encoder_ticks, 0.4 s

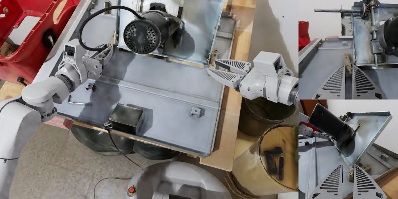R joints -35 -51 -32 -101 46 -36 33, 658 -54 203, 51 75 -42, 83 -56 0, 32. L joints 59 47 -1 -109 -54 50 4, 710 322 184, 87 -19 -45, -21 -98 0, 19. Camera 230 29 827, 42 15 -90, 17 -98 -9
1647,1469,1686,902,2574,1638,2425,32,2721,2586,2040,810,1432,2623,2095,19

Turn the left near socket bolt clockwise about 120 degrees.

1647,1469,1686,902,2574,1638,2425,34,2717,2562,2034,784,1421,2648,2158,20
